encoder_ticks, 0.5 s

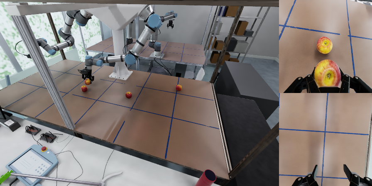R joints 90 -97 98 -90 131 -4, 442 -835 209, 0 -5 -100, 8 -100 5, 87. L joints -17 -167 -49 -108 -87 -85, 404 -250 59, 27 -11 -96, 6 -99 14, 77. Camera 1492 742 899, -77 -24 -60, -30 95 1
3074,947,3168,1022,3541,2005,87,1859,145,1489,819,1056,1085,77

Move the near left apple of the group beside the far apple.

3074,947,3168,1022,3541,2005,87,1860,134,1511,809,1057,1084,52
